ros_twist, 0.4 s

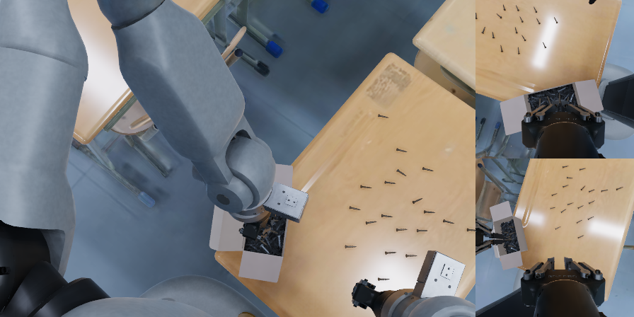R 278 -98 144, 12 21 -97, 29 -94 -17, 20. L 271 87 66, 6 -21 -98, -95 -31 1, 5. Camera 107 20 1029, 23 20 -95, 65 -76 0

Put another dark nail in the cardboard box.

right_twist: {linear: {x: 0.000, y: 0.000, z: 0.000}, angular: {x: 0.00, y: 0.00, z: 0.00}}
right_gripper: {position: 0.020}
left_twist: {linear: {x: 0.000, y: 0.001, z: -0.010}, angular: {x: 0.00, y: 0.00, z: 0.00}}
left_gripper: {position: 0.000}
